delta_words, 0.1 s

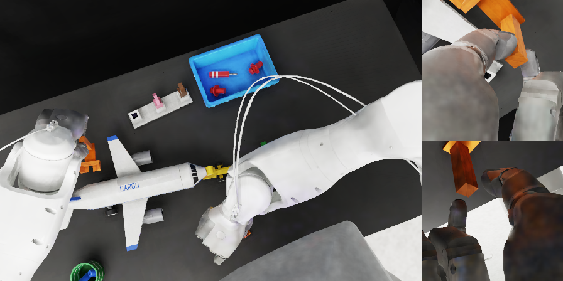R 39 936 -42, 7 99 -10, 78 1 62, 26, tips -42 -82 195, -38 -115 195, -19 -80 96, 0 -82 92, 20 -87 81. L -283 867 178, -11 98 -15, -27 12 95, 9, tips -38 92 190, -38 109 193, -17 78 100, 1 80 93, 21 83 84. Camera 998, 0 98 20, 100 0 0

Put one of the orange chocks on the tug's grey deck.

R down 3 away 1 tipaway 0 close 1l500500500 L right 0 tipaway 0 close 9t500500500i500500500m500500500
